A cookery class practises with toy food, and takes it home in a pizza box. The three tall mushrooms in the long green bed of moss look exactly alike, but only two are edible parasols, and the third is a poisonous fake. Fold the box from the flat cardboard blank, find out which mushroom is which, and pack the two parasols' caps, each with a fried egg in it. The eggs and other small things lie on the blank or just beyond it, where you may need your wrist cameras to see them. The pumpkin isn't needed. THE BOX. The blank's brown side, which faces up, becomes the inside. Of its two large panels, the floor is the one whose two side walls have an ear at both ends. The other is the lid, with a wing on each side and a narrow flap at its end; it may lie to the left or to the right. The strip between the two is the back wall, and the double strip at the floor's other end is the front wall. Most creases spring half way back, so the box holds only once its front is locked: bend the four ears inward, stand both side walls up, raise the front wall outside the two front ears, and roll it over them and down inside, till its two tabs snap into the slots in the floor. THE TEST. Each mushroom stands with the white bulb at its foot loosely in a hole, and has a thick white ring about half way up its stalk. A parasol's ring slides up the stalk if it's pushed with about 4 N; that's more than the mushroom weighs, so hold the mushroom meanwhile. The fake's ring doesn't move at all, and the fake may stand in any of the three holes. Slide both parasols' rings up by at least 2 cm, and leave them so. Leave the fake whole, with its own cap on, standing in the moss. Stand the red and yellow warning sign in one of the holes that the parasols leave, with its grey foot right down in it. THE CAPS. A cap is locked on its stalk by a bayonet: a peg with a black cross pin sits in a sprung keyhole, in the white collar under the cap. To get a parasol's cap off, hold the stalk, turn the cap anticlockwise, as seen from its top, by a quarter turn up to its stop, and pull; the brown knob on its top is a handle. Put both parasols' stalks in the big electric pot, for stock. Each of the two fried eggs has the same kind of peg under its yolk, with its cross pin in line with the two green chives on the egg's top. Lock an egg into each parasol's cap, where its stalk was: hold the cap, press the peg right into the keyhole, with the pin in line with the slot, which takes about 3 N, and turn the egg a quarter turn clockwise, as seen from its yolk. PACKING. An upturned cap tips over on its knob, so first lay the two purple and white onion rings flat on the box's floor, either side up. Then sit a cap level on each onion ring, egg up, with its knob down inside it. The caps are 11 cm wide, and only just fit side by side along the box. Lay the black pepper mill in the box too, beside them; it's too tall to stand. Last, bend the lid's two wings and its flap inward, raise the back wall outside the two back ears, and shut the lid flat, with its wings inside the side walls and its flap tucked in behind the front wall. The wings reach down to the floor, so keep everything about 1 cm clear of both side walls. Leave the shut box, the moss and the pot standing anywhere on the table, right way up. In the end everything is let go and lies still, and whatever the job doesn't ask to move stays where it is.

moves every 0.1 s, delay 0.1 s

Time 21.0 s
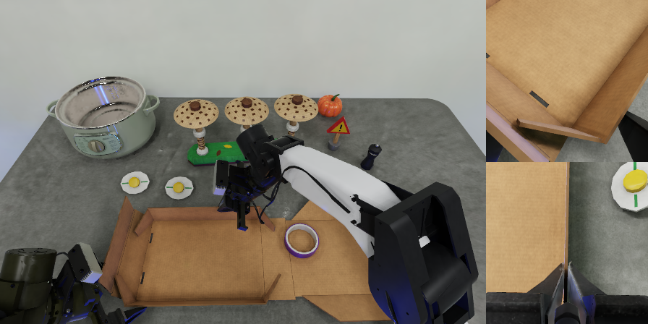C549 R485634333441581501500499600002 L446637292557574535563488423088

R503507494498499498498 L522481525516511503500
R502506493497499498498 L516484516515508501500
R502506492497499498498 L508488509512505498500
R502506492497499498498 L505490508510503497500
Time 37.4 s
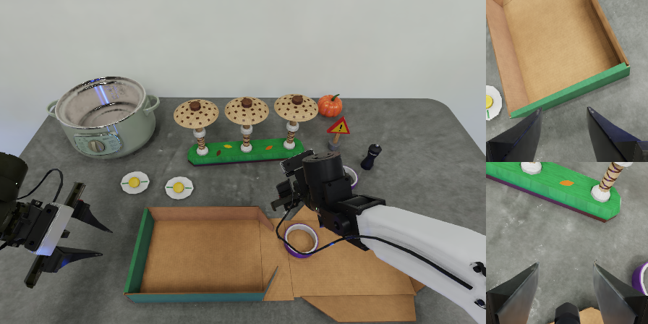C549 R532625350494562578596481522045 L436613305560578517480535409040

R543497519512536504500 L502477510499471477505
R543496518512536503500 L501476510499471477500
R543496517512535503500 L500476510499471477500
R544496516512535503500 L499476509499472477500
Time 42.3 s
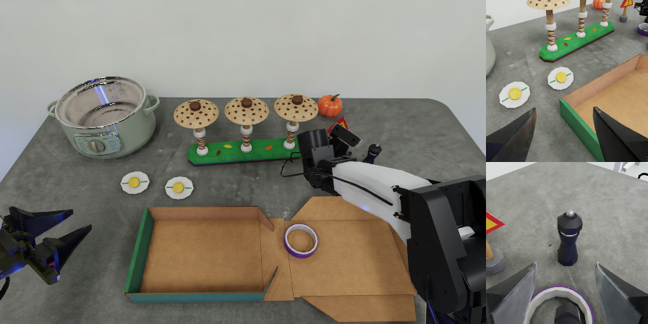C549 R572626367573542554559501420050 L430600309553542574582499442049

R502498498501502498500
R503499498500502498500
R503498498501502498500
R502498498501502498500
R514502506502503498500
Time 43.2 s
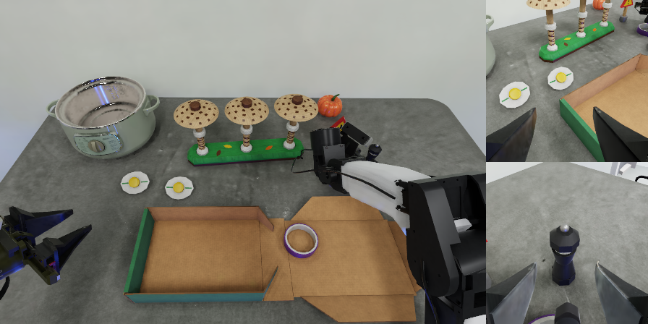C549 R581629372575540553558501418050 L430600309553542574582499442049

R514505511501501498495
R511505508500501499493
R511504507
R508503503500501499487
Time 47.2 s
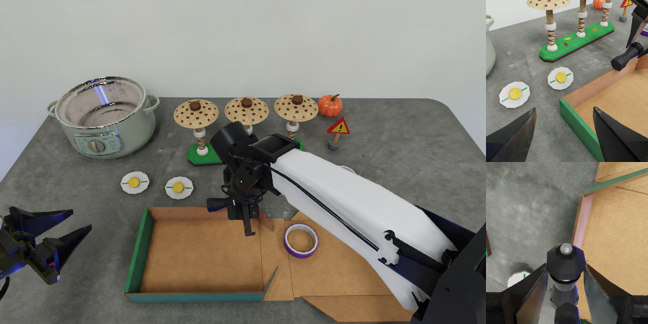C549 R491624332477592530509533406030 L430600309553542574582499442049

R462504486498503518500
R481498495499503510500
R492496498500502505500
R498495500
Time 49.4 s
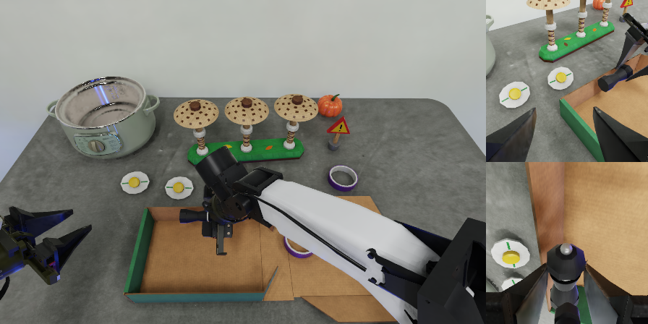C549 R479632327461587530499533405030 L430600309553542574582499442049

R498530500
R497520501
R498515501
R499507500500500501514
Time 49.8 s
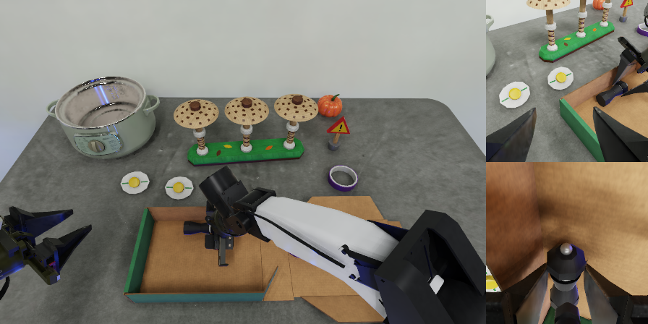C549 R479641327460587531499533406030 L430600309553542574582499442049

R500504499
R501504498498500500496
R501502499498500500491
R501502498
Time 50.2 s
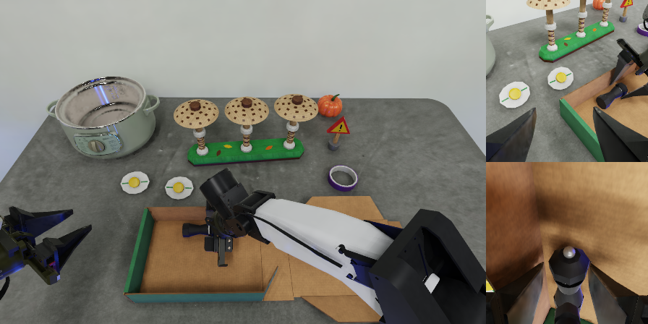C549 R478642328460586531499533406032 L430600309553542574582499442049

R501502498
R501503498
R502503498
R502503497
R501502498
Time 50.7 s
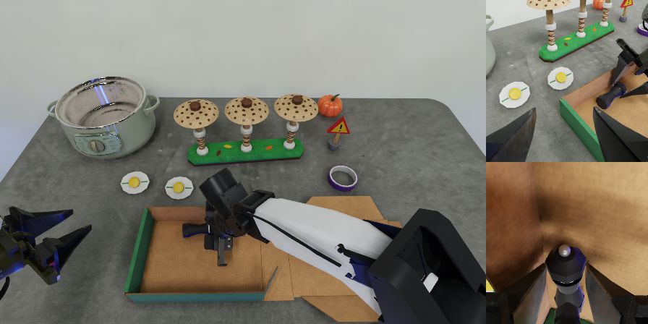C549 R478642328460586531499533406032 L430600309553542574582499442049

R501502498
R501502498
R502503497
R501502498
R501502498
R501502498
R501502498
R501502498
R501502498
R501502498
R501502498
R501502498
R501501498
R501483493
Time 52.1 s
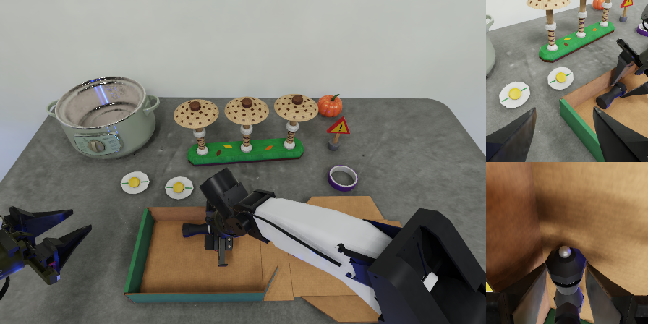C549 R478642328460586530499533405032 L430600309553542574582499442049

R501465488
R501453486501498500500
R503452486502496499500
R515471489503489494506
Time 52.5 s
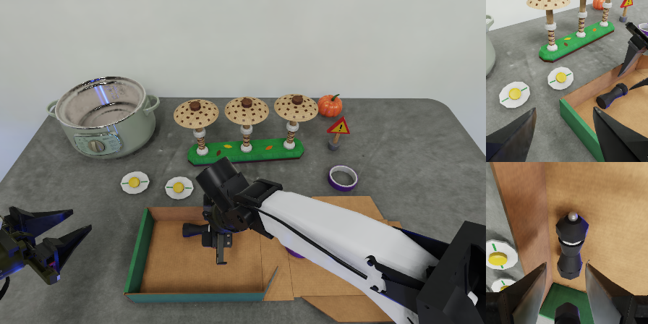C549 R479627323459586529501532405032 L430600309553542574582499442049

R523486492505481490506
R530497495507474487510
R532499495509469486507
R533498496510467486511
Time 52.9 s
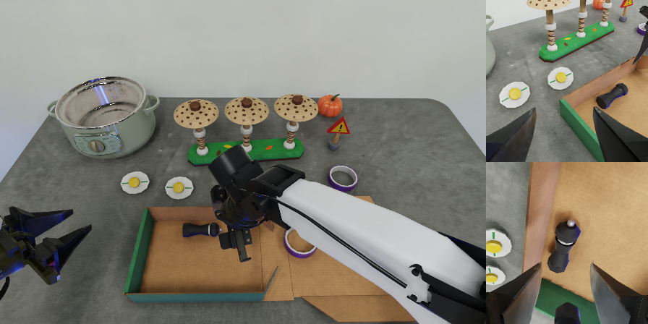C549 R487625321463590525526536410042 L430600309553542574582499442049

R533498497510466486508
R533497497510466486511
R533498497510466486507
R534498497511466485510
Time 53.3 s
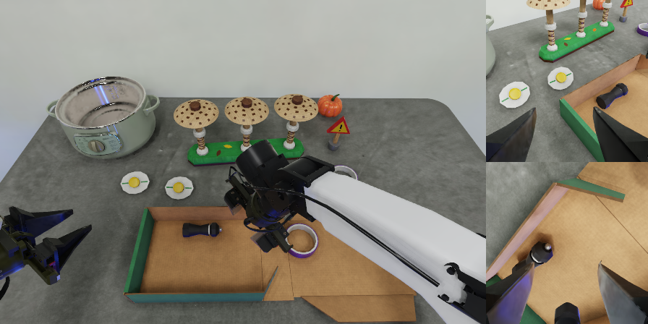C549 R499625320470593521565536433056 L430600309553542574582499442049

R534497498511466485507
R534497499511466485511
R534497499511466485508
R534498499511466485511
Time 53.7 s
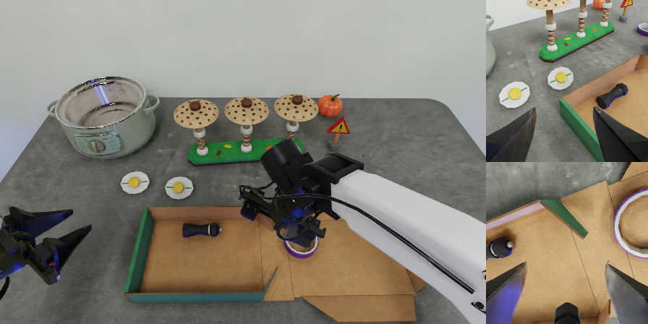C549 R513625317479596520593526474071 L430600309553542574582499442049

R534497499511466485507
R534497500511466485510
R534496500511467486507
R527496501509472488508
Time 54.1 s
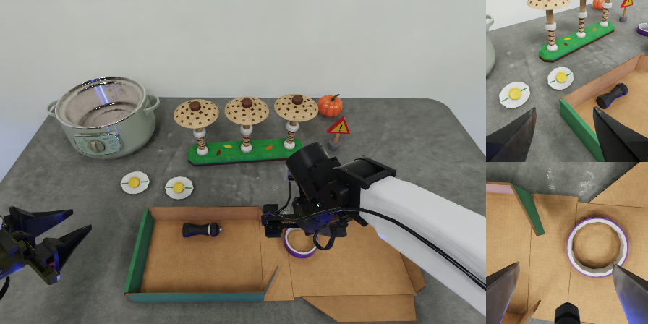C549 R527626315487596523598510516083 L430600309553542574582499442049

R520496503508477491500
R510496504506486495500
R503495504504494498500
R499495504503498500500
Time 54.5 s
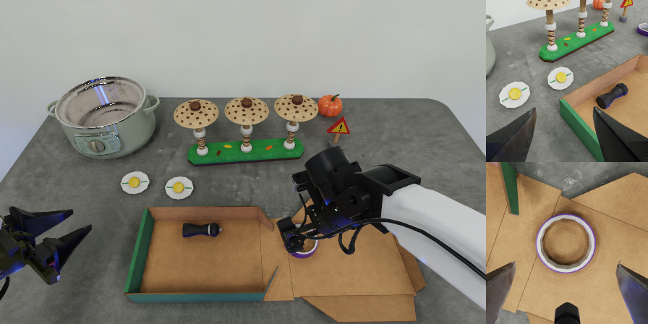C549 R532626315490596526594501535087 L430600309553542574582499442049

R499496503
R499496503
R499496503
R499495503
R499495503
R499496503
R499496503
R499496503
R499495503
R499495503
R499497502
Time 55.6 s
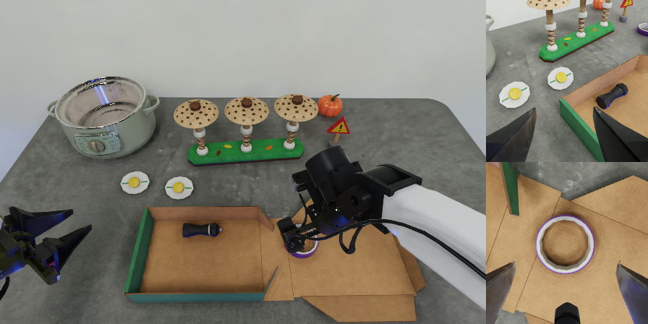C549 R532625315490596526594500535087 L430600309553542574582499442049

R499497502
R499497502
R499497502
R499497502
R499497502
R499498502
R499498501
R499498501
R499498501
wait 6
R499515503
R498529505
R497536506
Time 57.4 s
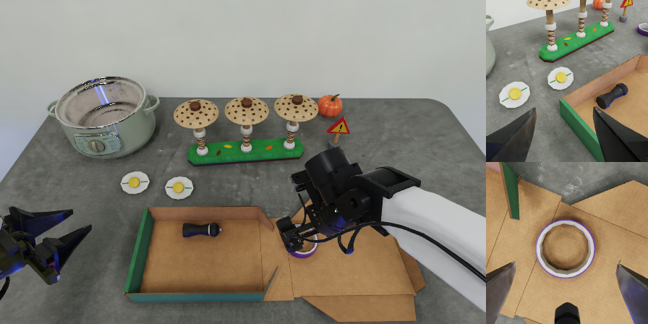C549 R532630316489596527594500535087 L430600309553542574582499442049

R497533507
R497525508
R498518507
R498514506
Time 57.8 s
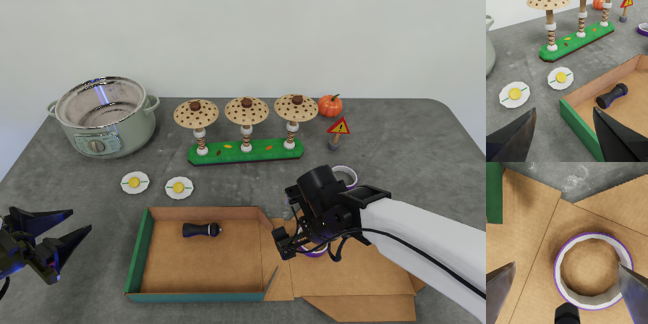C549 R531640318489595528594500535087 L430600309553542574582499442049

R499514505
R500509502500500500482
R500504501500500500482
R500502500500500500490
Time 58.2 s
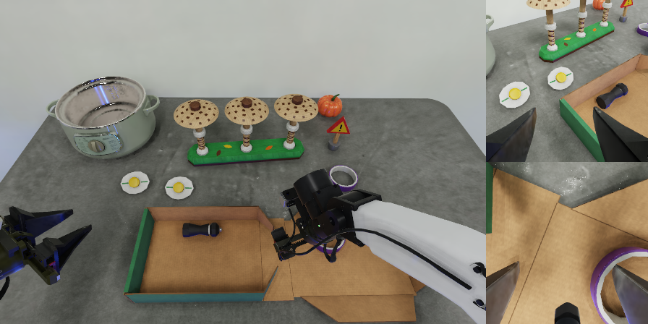C549 R531643320490595528594499535071 L430600309553542574582499442049

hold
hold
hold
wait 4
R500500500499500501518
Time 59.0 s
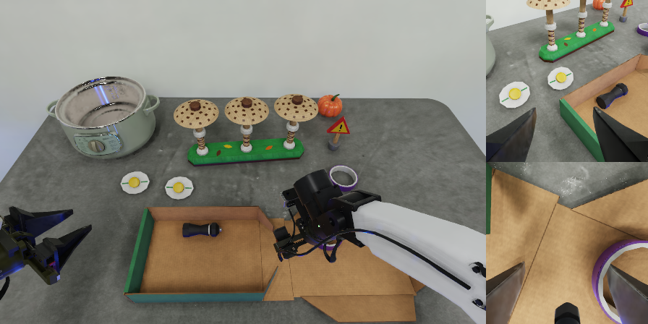C549 R530643320490595528594499535071 L430600309553542574582499442049

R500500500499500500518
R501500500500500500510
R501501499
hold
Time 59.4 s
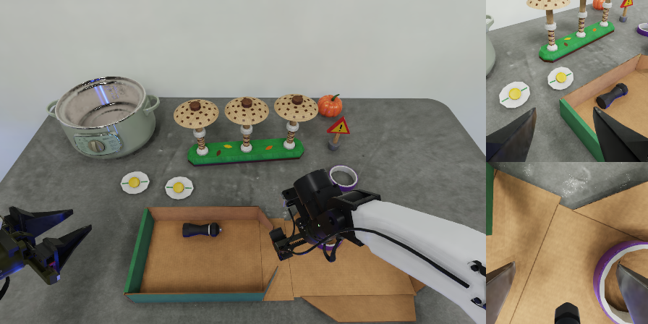C549 R530644319489595528594500535087 L430600309553542574582499442049

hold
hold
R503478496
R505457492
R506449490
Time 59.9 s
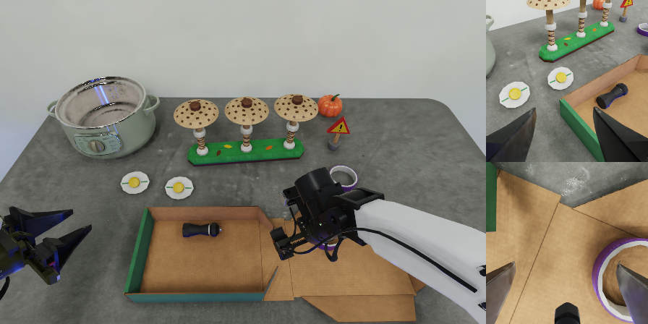C549 R530636319489595530594500535087 L430600309553542574582499442049

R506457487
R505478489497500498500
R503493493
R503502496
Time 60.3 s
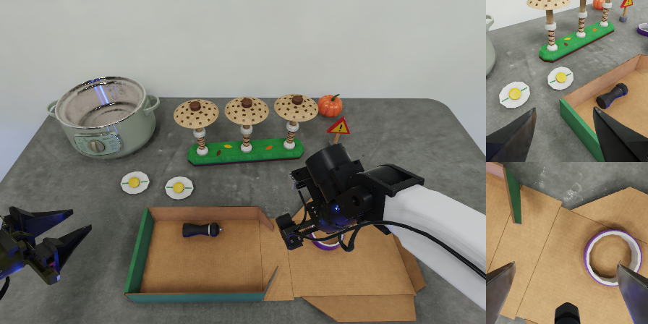C549 R531624316489595529593500536087 L430600309553542574582499442049

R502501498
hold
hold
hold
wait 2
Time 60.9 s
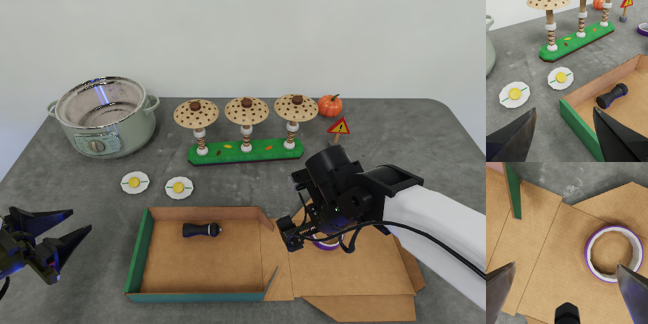C549 R532625316489595528593500536087 L430600309553542574582499442049

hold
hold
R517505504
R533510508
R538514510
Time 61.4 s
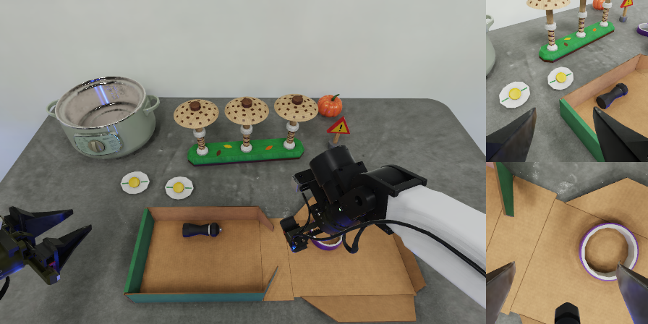C549 R539627317491596527594499534087 L430600309553542574582499442049

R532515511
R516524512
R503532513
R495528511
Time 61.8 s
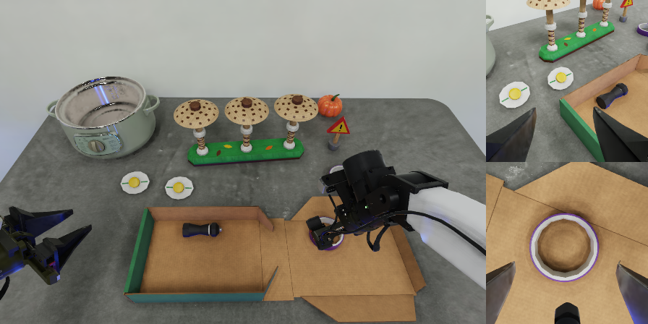C549 R547636320491596527594499535087 L430600309553542574582499442049

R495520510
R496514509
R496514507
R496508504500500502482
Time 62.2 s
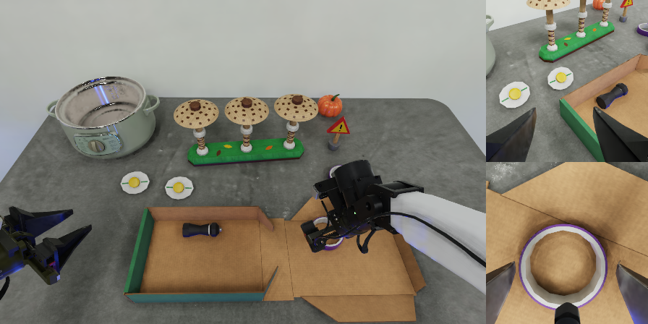C549 R547643323491596528594499535087 L430600309553542574582499442049

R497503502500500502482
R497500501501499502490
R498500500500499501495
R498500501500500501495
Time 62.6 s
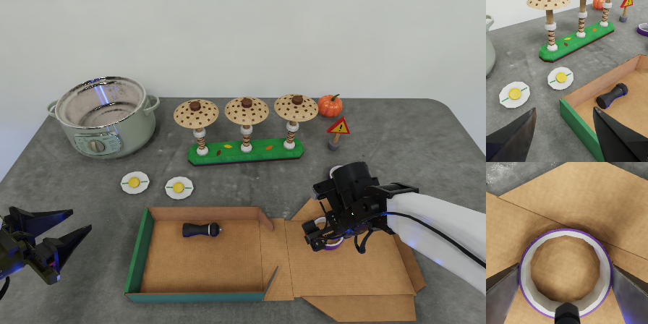C549 R546644324490596528594499535075 L430600309553542574582499442049

R498501500500500501495
R498501500500500501505
R498501500
R498500501
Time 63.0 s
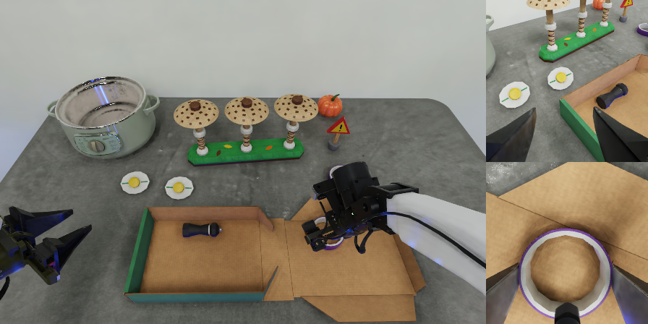C549 R546644324490596528594499535075 L430600309553542574582499442049

R498500501
R498500500
R498500500
R498500501
R498500501
R498500500
R498501500
R498500500
R498500500
R498500501
R498482501
R498463500
R493451498500497501500
R488453495499495501500
R472470490498489500500
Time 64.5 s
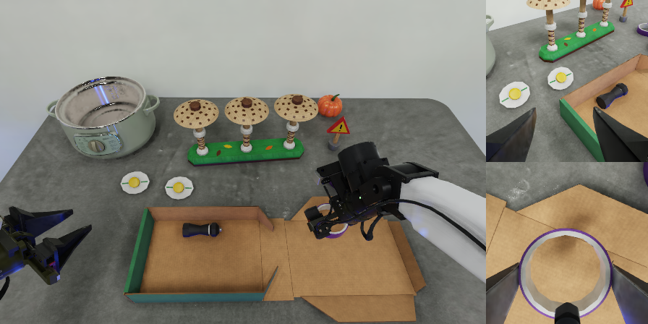C549 R545630325490595530593499536075 L430600309553542574582499442049

R457485488498483500500
R441496486498477500500
R433500487498473501500
R428501486498471501500
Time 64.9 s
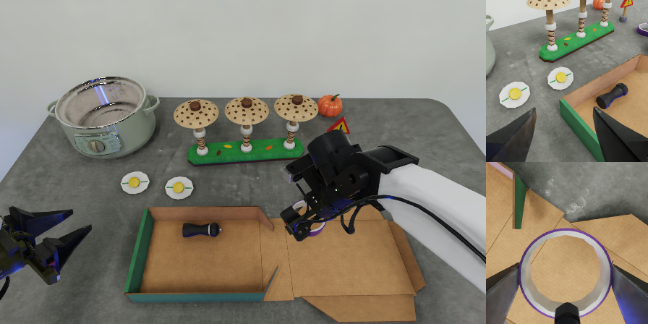C549 R524623321483595524579499561075 L430600309553542574582499442049

R428501486499471501500
R428501485499471500500
R429501485499471500500
R429502484498470500500
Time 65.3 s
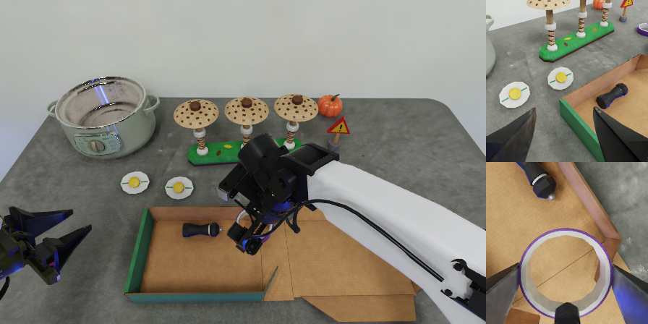C549 R497623316475596516551499586075 L430600309553542574582499442049

R430502484498470500500
R432503484498471500500
R434503483498472500500
R450504486497478500500
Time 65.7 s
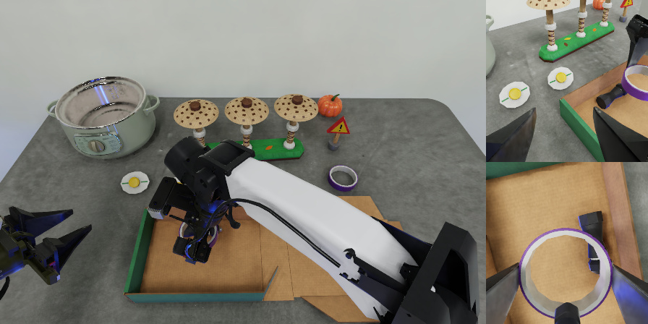C549 R469623312471595507517498599075 L430600309553542574582499442049

R466504487497483499500
R485504492497491499500
R496504494498496499500
R499503496
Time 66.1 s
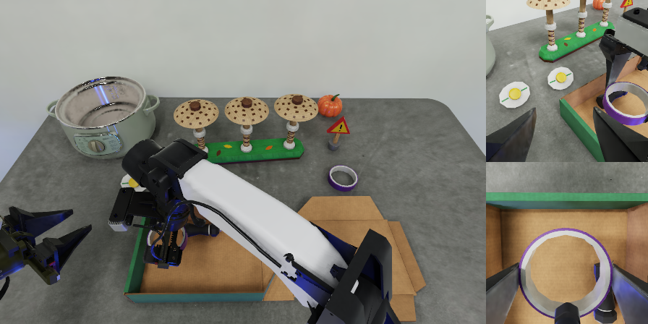C549 R461624310471596502503499600075 L430600309553542574582499442049

R499502497
R499502498
R499502498
R498501498
R499502497
R499503497
